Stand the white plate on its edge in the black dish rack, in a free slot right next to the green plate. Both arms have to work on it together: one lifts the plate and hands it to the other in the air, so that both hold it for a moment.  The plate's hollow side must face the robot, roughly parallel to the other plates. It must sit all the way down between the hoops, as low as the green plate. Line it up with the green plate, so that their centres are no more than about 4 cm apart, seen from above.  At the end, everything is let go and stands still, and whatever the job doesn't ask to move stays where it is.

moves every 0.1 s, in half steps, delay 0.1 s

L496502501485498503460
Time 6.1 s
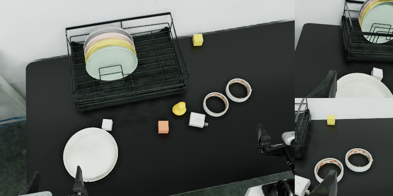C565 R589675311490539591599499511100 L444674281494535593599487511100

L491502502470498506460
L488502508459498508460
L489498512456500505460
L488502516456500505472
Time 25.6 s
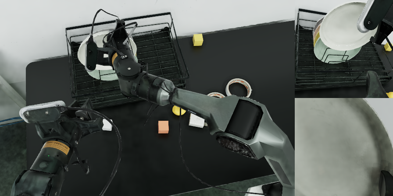C565 R475658374472539588516412544004 L463647315517545587595468498027

R502496500
hold
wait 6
R502516498
R507530497
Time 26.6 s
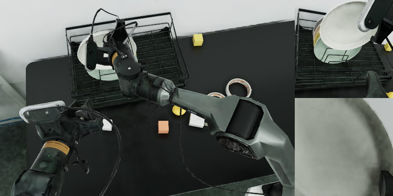C565 R475657374472539588517412544004 L463647315517545587595468498027

R506554499
R502572498
R498588500
R496600501497500497496
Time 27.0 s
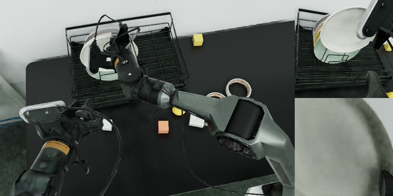C565 R476664374472537589518412543004 L463647315517545587595468498027

R496598499495500497496
R498588500495500495496
R502576500495500495496
R502566500495500497496
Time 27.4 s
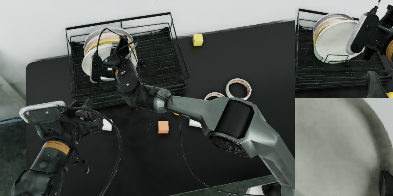C565 R475675374471539588518412544004 L463647315517545587595468498027

R502558500495500497496
R502550500495500497496
R503546503495500495496
R505546503495502495496
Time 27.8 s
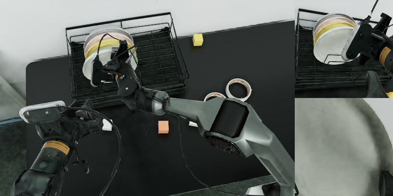C565 R474680374471540587517413546004 L463647315517545587595468498027

R505544505495502495496
R505542505495502497496
R505540507
R505534505
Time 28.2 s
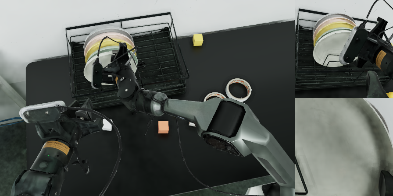C565 R474683374471541586516413547004 L463647315517545587595468498027

R505528505
R505522505
R505520505
R505520505
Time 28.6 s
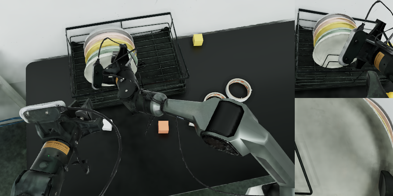C565 R474685374471542586516413547004 L463647315517545587595468498027

R505520505
R505516503
R503508503
hold
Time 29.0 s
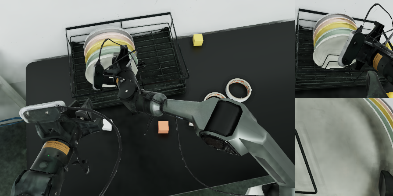C565 R475687374472543586516414548004 L463647315517545587595468498027

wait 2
R502502500500500500524
R502502500500500500524
R502502500500500500516
hold
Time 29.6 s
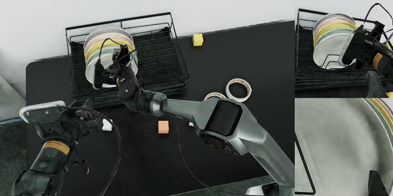C565 R475686375472542586517414548026 L463647315517545587595468498027

R500504498
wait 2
R509492477
R516484454
R523462431
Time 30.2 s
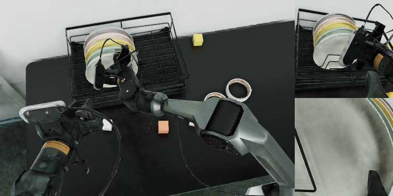C565 R477687373473544586516414549026 L463647315517545587595468498027

R522442415
R522430415
R523426423
R518452453
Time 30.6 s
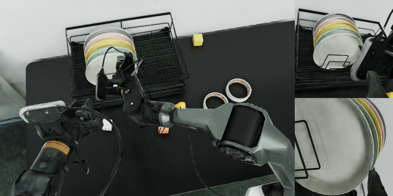C565 R479676359470542586516414548026 L463647315517545587595468498027

R515480477
R512500490
R513506497499504494500
R511504496
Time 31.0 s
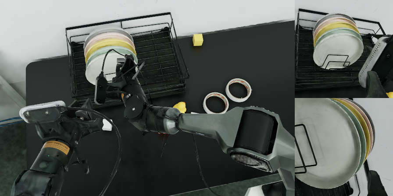C565 R480673356470542586517414548026 L463647315517545587595468498027

R509502498
R507500497
R504500499
hold
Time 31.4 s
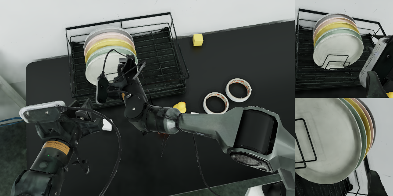C565 R481673357473542586516414548026 L463647315517545587595468498027

hold
hold
hold
hold
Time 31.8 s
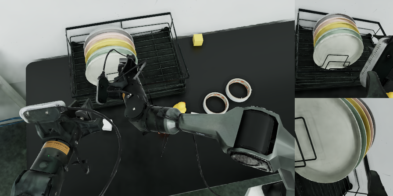C565 R481673357473542586516413547026 L463647315517545587595468498027

hold
hold
hold
hold
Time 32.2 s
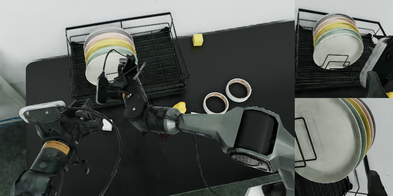C565 R481673357473542586516413547026 L463647315517545587595468498027

hold
hold
hold
hold
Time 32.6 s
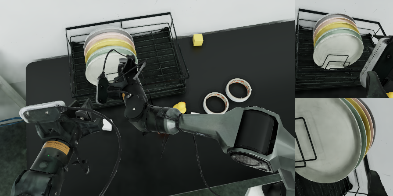C565 R481673357473542586516413547026 L463647315517545587595468498027

done
